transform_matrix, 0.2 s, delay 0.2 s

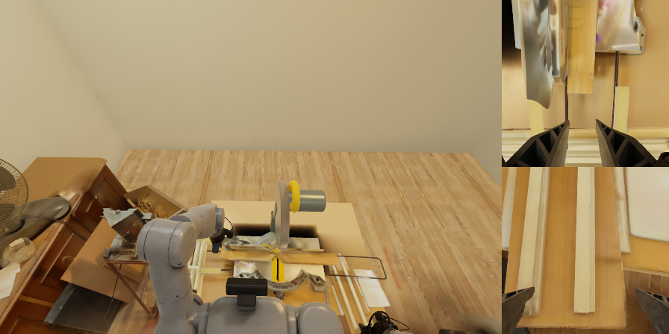R 59 -520 46, 42 6 -91, 15 -99 0, 78. L 322 156 233, 1 0 -100, -100 -2 -1, 20. Camera -80 -26 1239, 66 4 -75, 3 -100 -2
right matrix: 0.896 0.147 0.420 0.059 0.132 -0.989 0.065 -0.520 0.425 -0.003 -0.905 0.046; gripper: 0.078
left matrix: 0.015 -1.000 0.007 0.322 -1.000 -0.015 -0.003 0.156 0.003 -0.007 -1.000 0.233; gripper: 0.020

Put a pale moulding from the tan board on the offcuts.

right matrix: 0.895 0.152 0.419 0.062 0.137 -0.988 0.067 -0.519 0.424 -0.002 -0.906 0.044; gripper: 0.037
left matrix: 0.016 -1.000 0.007 0.322 -1.000 -0.016 -0.003 0.157 0.003 -0.007 -1.000 0.233
